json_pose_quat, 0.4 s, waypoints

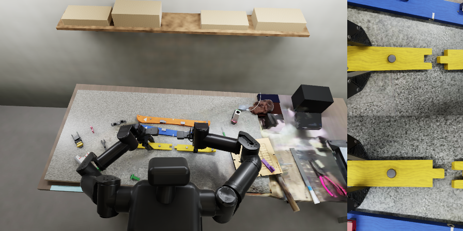R 421 -156 18, 0 -1 -100, 100 -1 0, 44. L 429 137 18, 0 -34 -94, -100 2 -1, 44. Camera -151 -37 1344, 53 2 -85, 5 -100 0
{"right": {"position": [0.421, -0.156, 0.018], "rotation": [0.002, 0.712, 0.702, -0.003], "gripper": 0.044}, "left": {"position": [0.429, 0.137, 0.018], "rotation": [0.121, 0.688, -0.705, 0.123], "gripper": 0.044}}

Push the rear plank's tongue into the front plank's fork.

{"right": {"position": [0.421, -0.149, 0.017], "rotation": [-0.001, 0.714, 0.700, -0.003], "gripper": 0.000}, "left": {"gripper": 0.000}}
